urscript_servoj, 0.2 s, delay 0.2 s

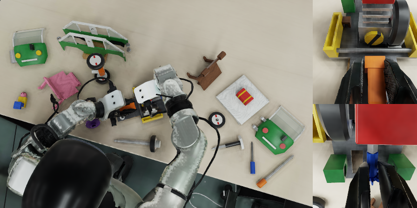R joints -95 -23 95 44 11 -1 69, 356 -43 40, 7 -1 -100, 76 64 4, 12. L joints -15 34 -18 -23 -18 43 -27, 286 42 28, 54 -68 -50, -79 -62 -1, 22. Camera 55 -128 928, 28 11 -95, 36 -93 0
servoj([-1.6645, -0.3987, 1.6604, 0.7661, 0.1840, -0.0104, 1.2082]) # right
rq_move(219) # right
servoj([-0.2617, 0.5855, -0.3084, -0.3986, -0.3162, 0.7437, -0.4640]) # left
rq_move(187) # left

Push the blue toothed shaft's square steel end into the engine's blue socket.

servoj([-1.6598, -0.4048, 1.6638, 0.7627, 0.1837, 0.0156, 1.2074]) # right
rq_move(255) # right
rq_move(255) # left
